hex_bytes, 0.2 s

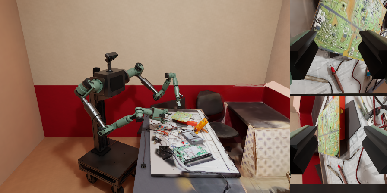R 205 738 1486, 77 43 46, -25 88 -41, 50. L 338 737 1747, 10 79 -61, -11 -60 -79, 46. Base. Head 0 40. Camera 874, 0 34 94, 100 0 0

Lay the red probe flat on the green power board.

8198047678008008004FE7698368238928217D8627800800800800800
